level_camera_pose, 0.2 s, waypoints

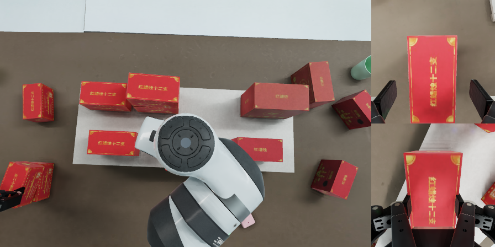R 9 628 16, -1 100 -1, -43 0 90, 58. L -480 702 -84, 5 98 17, 96 0 -28, 88. Camera 876, 3 99 14, 100 -3 0
R502657254499600499457500590058 L380676229505598517596500472088

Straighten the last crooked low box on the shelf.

R501656256500600500480500598018 L380675229506598517596499472088
